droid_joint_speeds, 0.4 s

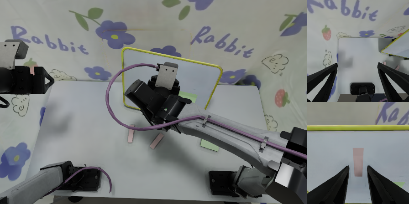R joints 57 102 75 -27 57 50, 345 -36 207, 87 -19 -44, -22 -98 0, 39. L joints 13 74 90 -80 6 10, 269 352 309, 46 -1 -89, 1 -100 2, 89. Camera 60 0 708, 36 2 -93, 3 -100 -1

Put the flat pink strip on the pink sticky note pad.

[0.00, -0.01, -0.02, 0.02, 0.00, -0.01, 0.86, 0.00, 0.00, 0.00, 0.00, 0.00, 0.00, 0.00]
